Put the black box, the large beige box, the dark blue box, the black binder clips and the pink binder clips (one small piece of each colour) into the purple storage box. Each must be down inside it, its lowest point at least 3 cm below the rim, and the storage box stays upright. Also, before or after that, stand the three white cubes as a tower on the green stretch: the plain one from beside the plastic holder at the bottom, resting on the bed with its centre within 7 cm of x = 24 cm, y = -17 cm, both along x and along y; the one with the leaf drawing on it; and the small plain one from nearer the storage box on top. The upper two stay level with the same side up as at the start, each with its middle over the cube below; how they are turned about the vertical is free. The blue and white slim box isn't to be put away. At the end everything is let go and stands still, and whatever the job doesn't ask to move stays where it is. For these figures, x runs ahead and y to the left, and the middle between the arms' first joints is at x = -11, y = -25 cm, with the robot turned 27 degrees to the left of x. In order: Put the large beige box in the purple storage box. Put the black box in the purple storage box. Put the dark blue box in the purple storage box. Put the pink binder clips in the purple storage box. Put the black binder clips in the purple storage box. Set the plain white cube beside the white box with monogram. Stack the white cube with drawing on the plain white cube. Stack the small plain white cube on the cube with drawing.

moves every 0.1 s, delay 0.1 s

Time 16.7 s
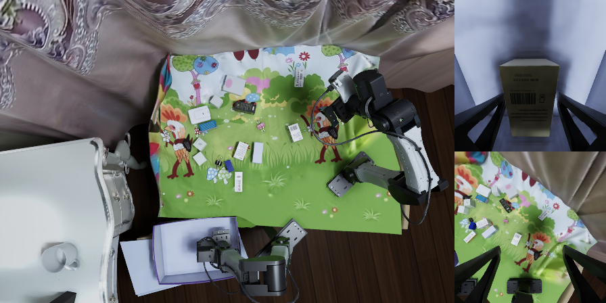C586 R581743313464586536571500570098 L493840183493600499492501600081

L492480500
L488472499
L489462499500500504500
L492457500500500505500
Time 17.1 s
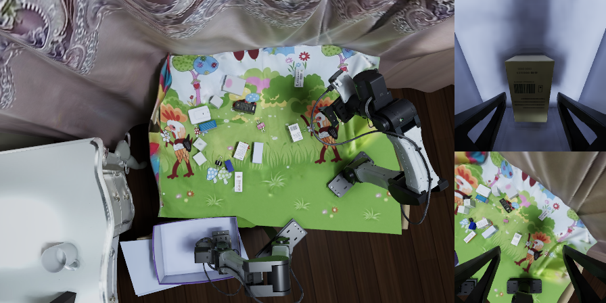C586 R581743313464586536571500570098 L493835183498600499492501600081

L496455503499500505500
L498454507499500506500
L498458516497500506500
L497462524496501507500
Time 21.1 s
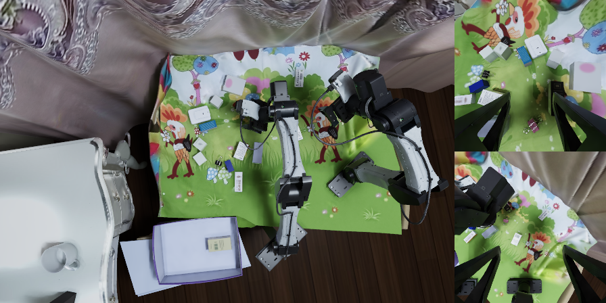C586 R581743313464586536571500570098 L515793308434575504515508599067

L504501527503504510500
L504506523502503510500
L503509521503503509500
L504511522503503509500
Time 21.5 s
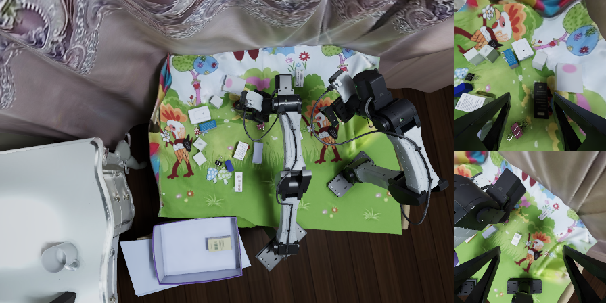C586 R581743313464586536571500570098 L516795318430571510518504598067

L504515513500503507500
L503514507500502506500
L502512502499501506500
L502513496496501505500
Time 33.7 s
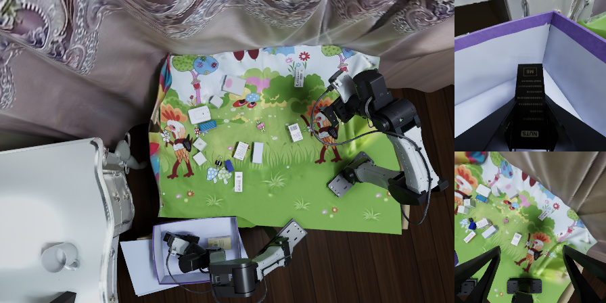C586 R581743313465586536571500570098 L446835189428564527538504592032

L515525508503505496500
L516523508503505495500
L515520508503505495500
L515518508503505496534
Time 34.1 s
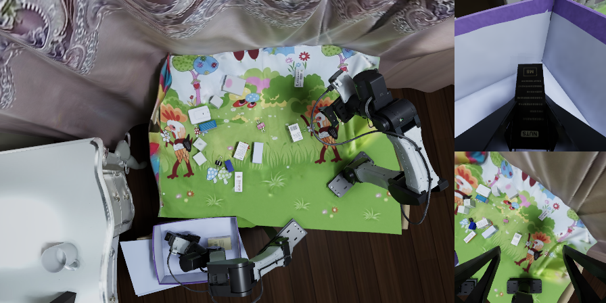C586 R581743313465586536571500570098 L446837189429565527539504592032

L515518508504505496534
L515518508504505496518
L514516507503504495500
L511510505502503497500
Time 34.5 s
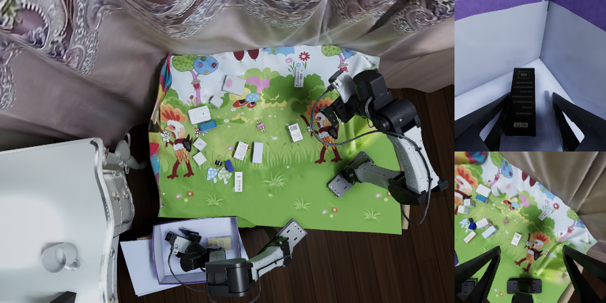C586 R581743313465586536571500570098 L447840190430565529541502591065

L506505503
L501504501
L496502501
L492500500
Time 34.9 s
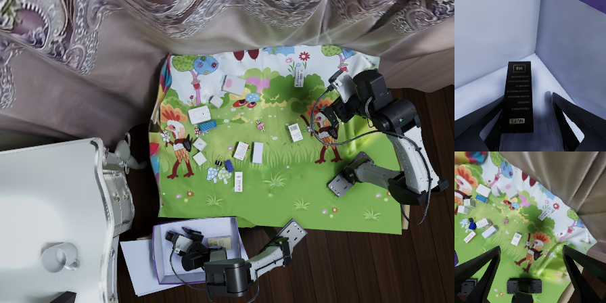C586 R581743313465586536571500570098 L449842191432566532543500590065

L490499499
L490497499
L490497499
L491496499
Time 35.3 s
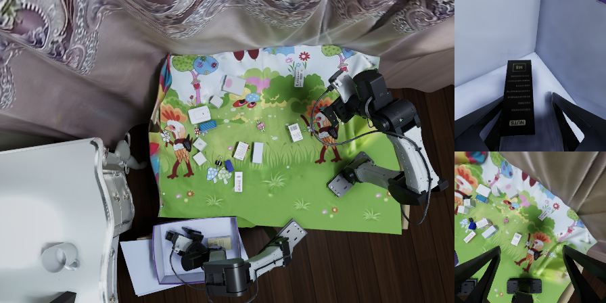C586 R581743313465586536571500570098 L449842191433567532543499590065

L491496499
L492497499
L491496499
L493497500
L496498500
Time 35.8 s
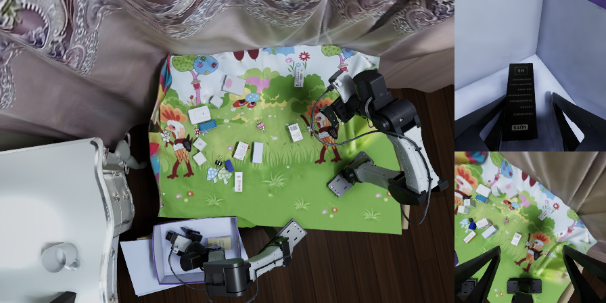C586 R581743313465586536571500570098 L448842191432566532543500590065

hold
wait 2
L497495499
L495489499
L492478499
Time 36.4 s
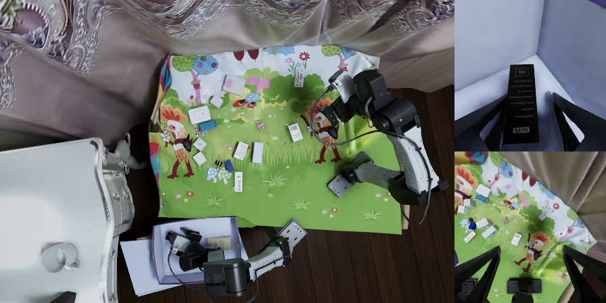C586 R581743313465586536571500570098 L448842191434567532543499590065

L489466498499499503500
L487451497499499506500
L489444497499499507500
L495443499499499506500
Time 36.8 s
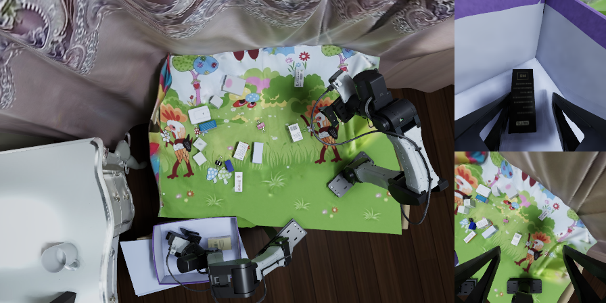C586 R581743313465586536571500570098 L448836191436569533543497590065

L501444501499500505500
L505447506499501503500
L508450510498502501500
L510454517498505501500
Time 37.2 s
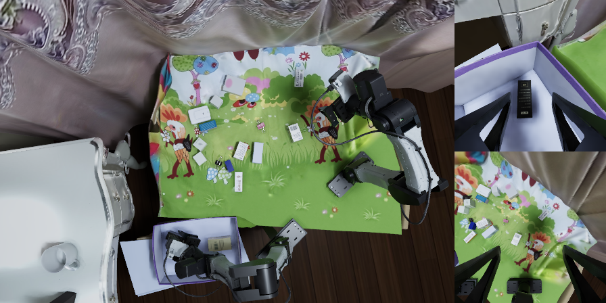C586 R581743313465586536571500570098 L449821191436570533543497590065

L509454521498506502500
L509455524497508502500
L511458527496509502500
L513462529495510502500
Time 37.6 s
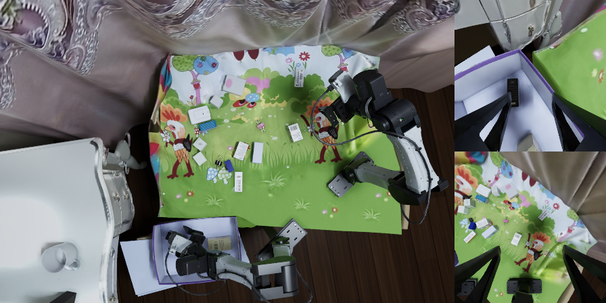C586 R581743313465586536571500570098 L455810198443574537549494587065

L515466530495510502500
L516470531495510501500
L517472531495510501500
L517474532495510501495
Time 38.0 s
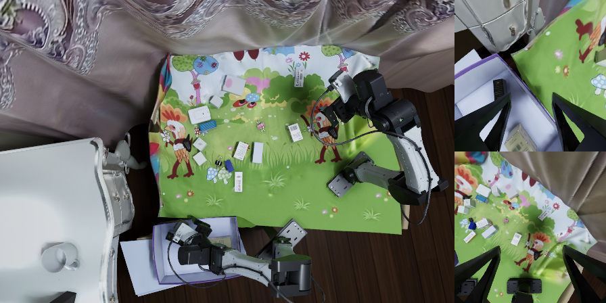C586 R581743313465586536571500570098 L463803209453578541558493581065

L518476532495510501495
L518478532495510501494
L519480532495510501500
L519481532495509501495
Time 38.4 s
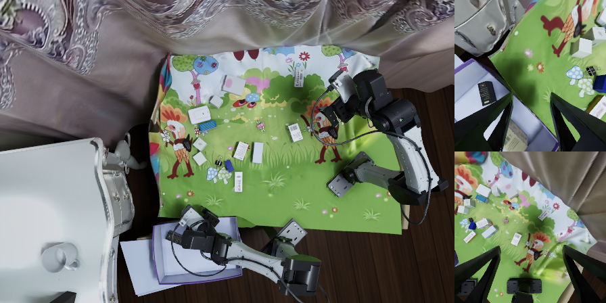C586 R581743313465586536571500570098 L472799220463583542568494573058

L520482532495509501500
L520483533495508501494
L519484533495508501500
L519485533495507501495
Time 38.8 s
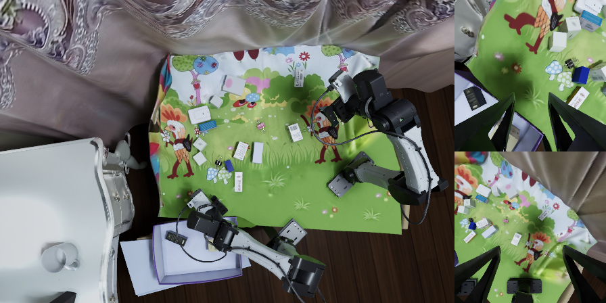C586 R581743313465586536571500570098 L481796232473587541578494563052

L519487532495507501500
L521490532494507500500
L521493532494507499500
L520497533493507499500
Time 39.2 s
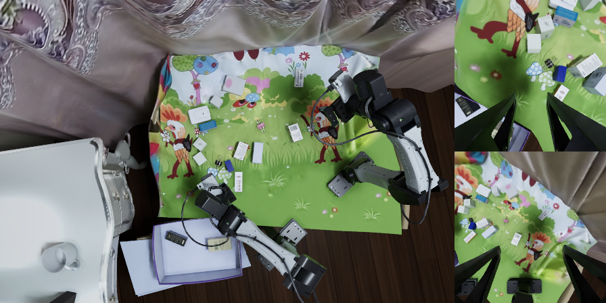C586 R581743313465586536571500570098 L489793244480590539585496553048

L520499533493507500500
L521501533493507500500
L521503532493507500500
L512502520496503501500
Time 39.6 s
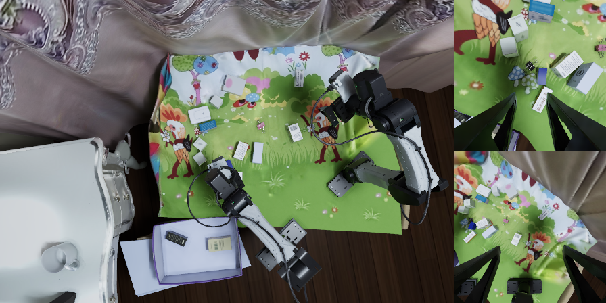C586 R581743313465586536571500570098 L498794255487593534590497543048

L508508515497502502500
L506512513497501502500
L507516515497502502500
L504517509498501502500
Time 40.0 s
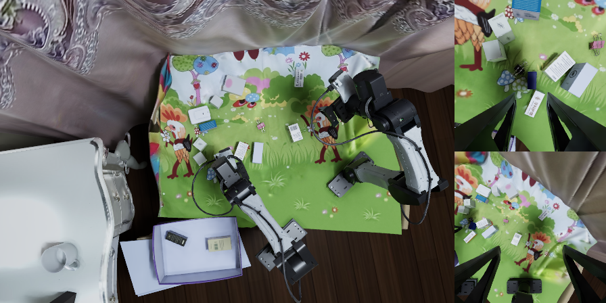C586 R581743313465586536571500570098 L502797261490595531592498538048

L500515504
L500516499
L504519495497499500500
L504519494496500499500
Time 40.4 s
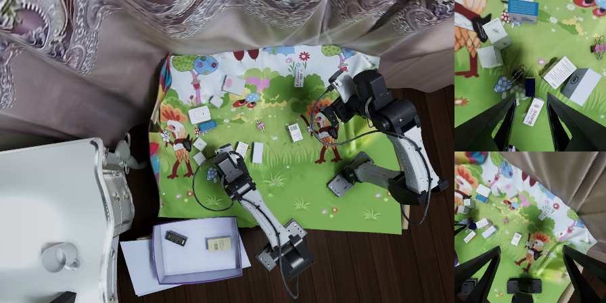C586 R581743313465586536571500570098 L502800264488594532593499538048

L504518495497500500500
L504517495
L504518494
L504515494
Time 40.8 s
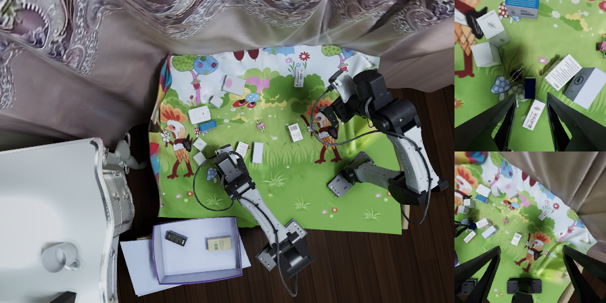C586 R581743313465586536571500570098 L502803264488594532593499538048

L504512495
L504509495
L503508496
L503508496
L503508496
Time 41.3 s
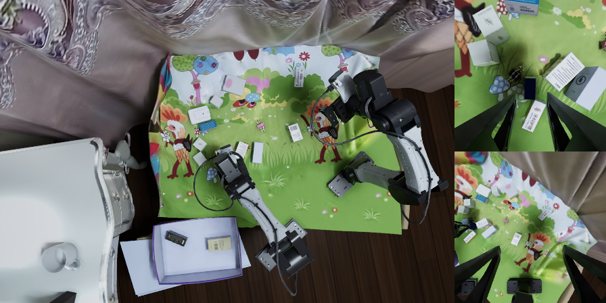C586 R581743313465586536571500570098 L502805264488594531593499538048

L503507496
L502504497
L501502499
hold
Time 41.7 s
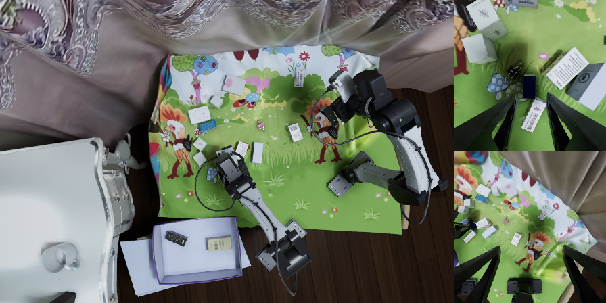C586 R581743313465586536571500570098 L503806262488595529593500538048

hold
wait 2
L499508497500501499507
L499516495500503499507
L499522495
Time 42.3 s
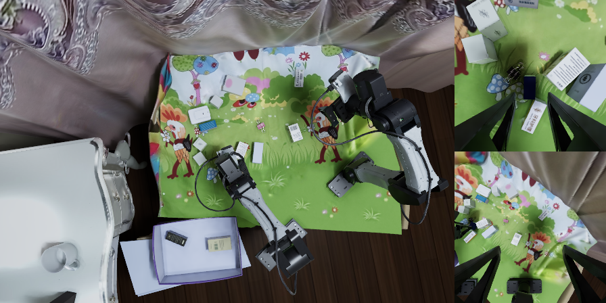C586 R581743313465586536571500570098 L503808263487595530593500538053

L500523495499503499500
L500519497
L499515497
L499511498
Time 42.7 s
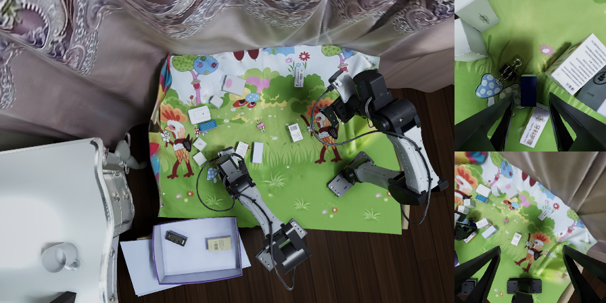C586 R581743313465586536571500570098 L503815262488595529593501536054

L499509498
L499505498500501499495
L498502498500501499495
L498500499501501499490
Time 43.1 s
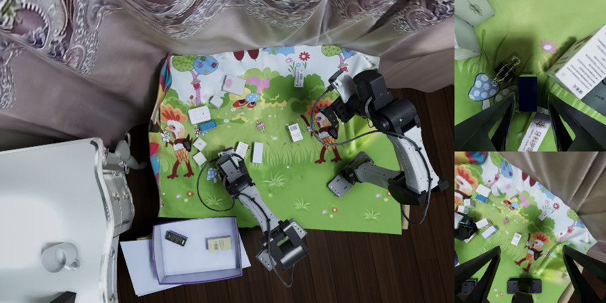C586 R581743313465586536571500570098 L504818262488595529593501536052

L498500499501501499490
L498500499501501499490
L498500499501501499490
L499500499501501499490
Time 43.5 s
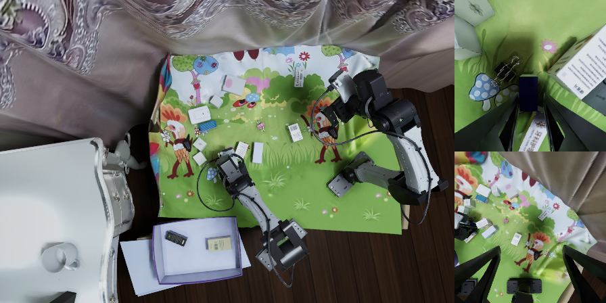C586 R581743313465586536571500570098 L503818261488595529593501536037

L500500500501501499490
L501500501501500499490
L500500501500500500490
L500500500500500500490
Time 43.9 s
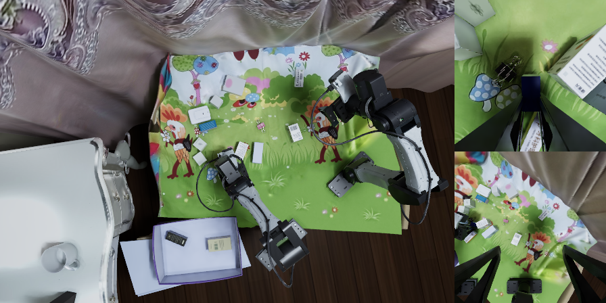C586 R581743313465586536571500570098 L503818261489595529594500535022

L500500500500500500490
L500500500500500500492
L500500500500500500495
L500500500500500500495
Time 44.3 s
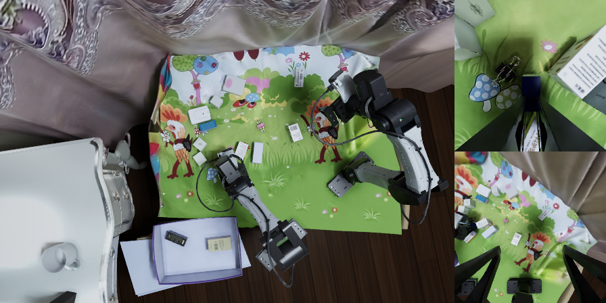C586 R581743313465586536571500570098 L503818261489595530594500535017

L498492502500500500505
L497485504
L494472508
L490461514
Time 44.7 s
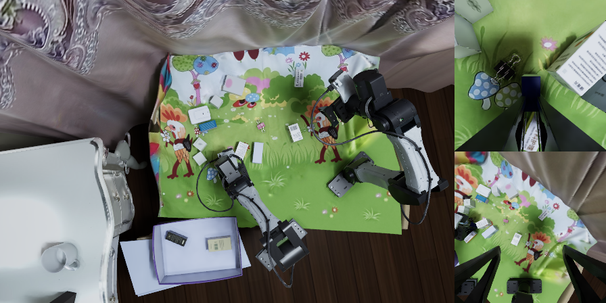C586 R581743313465586536571500570098 L504817260491596527594499535017

L486453521504500504500
L485452521505500504500
L489464516505500504500
L492474512505500504500
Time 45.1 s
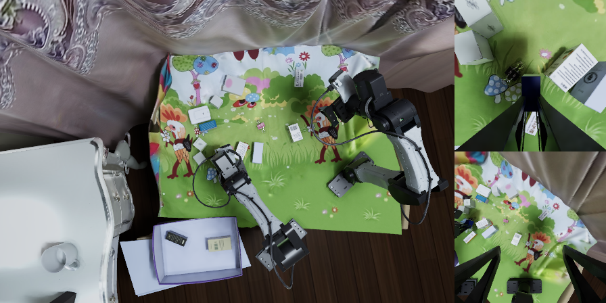C586 R581743313465586536571500570098 L502809263492596526594499535017

L495482508504500503500
L496482507504500503500
L496482507504500503500
L496482507504500503500
L496484507503500503500
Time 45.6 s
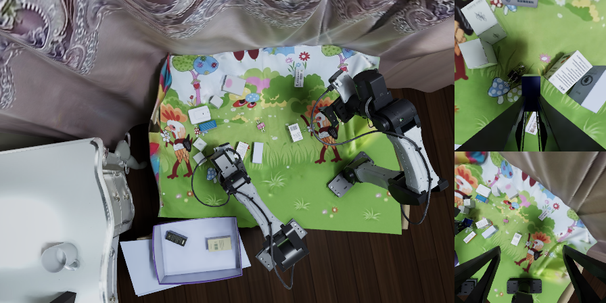C586 R581743313465586536571500570098 L501807264491596527594499535017

L497487505503500502500
L499493503
L500498500
hold
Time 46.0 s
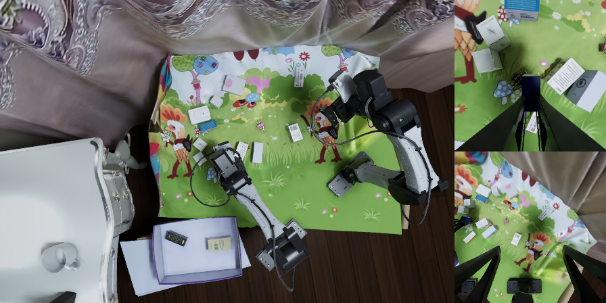C586 R581743313465586536571500570098 L500803266489595530594500535017

hold
L495499489500496500500
L491499478500493500500
L486499465500490500500
L486505456499488499500
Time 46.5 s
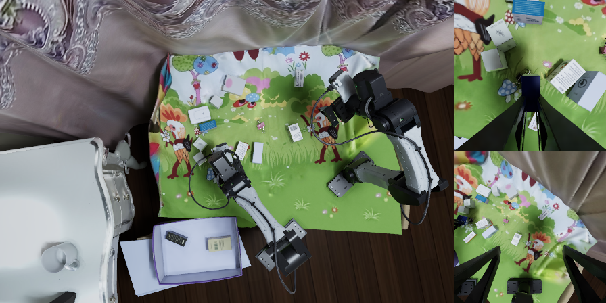C586 R581743313465586536571500570098 L497801263486594531592501538017

L488509453498488498500
L489510454498488498500
L489510455499489498500
L489510455499489498500
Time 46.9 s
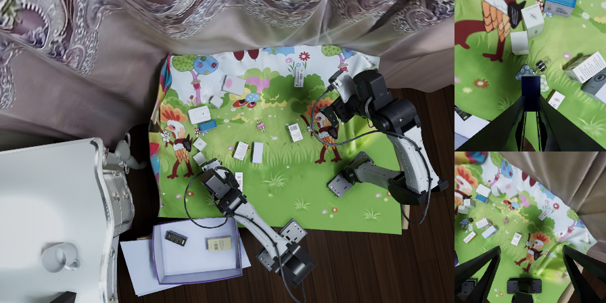C586 R581743313465586536571500570098 L491799250481594530586501552017

L489510456499490498500
L490509457499490498500
L490509457499490498500
L491510457499490498500
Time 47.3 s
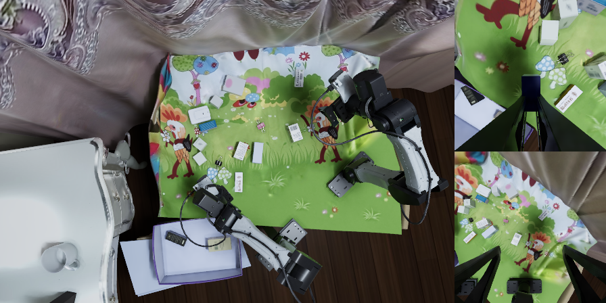C586 R581743313465586536571500570098 L484798236476593528577501564017

L492512457499491497500
L493512458499491497500
L493514458499491497500
L494515459499491497500
